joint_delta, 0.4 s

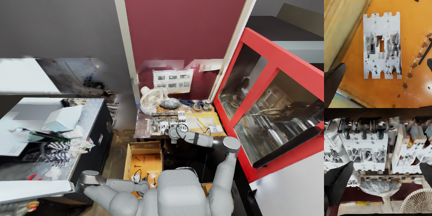R joints 35 59 -66 101 -34 13 -76, 598 -55 148, 61 0 -79, 0 100 0, 88. L joints 3 -31 89 -135 -110 -36 -82, 234 257 -124, 29 25 -92, 51 -86 -7, 100. Camera -44 63 1164, 67 -2 -74, -3 -100 1

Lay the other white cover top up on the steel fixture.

R500500499500500500501501 L565487486632480534632499
